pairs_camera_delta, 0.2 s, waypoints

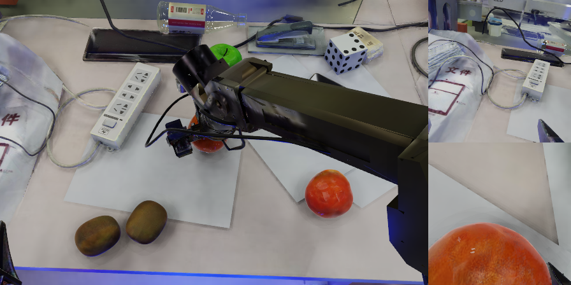R -7 -15 673, -14 18 97, 92 -33 19, 83. L -308 112 447, -5 -78 62, 99 -10 -5, 84. Camera 602, 0 -52 -85

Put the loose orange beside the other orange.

R: position x=-1 y=-6 z=-11 rotation rx=+0.9 ry=-1.0 rz=-0.4 grip=-27 | L: position x=+0 y=+0 z=+0
